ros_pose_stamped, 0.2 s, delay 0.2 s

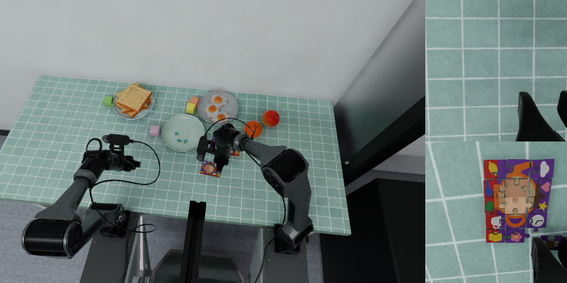R 260 -51 28, 0 0 -100, 99 -11 0, 18. L 194 300 81, 34 0 -94, -1 -100 0, 28. Camera -153 -37 979, 46 3 -89, 9 -100 2
right_pose: {position: {x: 0.2596, y: -0.0512, z: 0.0285}, orientation: {x: -0.747, y: -0.665, z: 0.001, w: 0.001}}
right_gripper: {position: 0.0176}
left_pose: {position: {x: 0.1943, y: 0.2996, z: 0.0809}, orientation: {x: 0.985, y: -0.006, z: 0.170, w: 0.000}}
left_gripper: {position: 0.0276}

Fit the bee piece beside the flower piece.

right_pose: {position: {x: 0.2541, y: -0.0506, z: 0.0211}, orientation: {x: -0.748, y: -0.664, z: 0.002, w: 0.002}}
right_gripper: {position: 0.0162}
left_pose: {position: {x: 0.1944, y: 0.2996, z: 0.0811}, orientation: {x: 0.985, y: -0.007, z: 0.171, w: 0.000}}
left_gripper: {position: 0.0282}
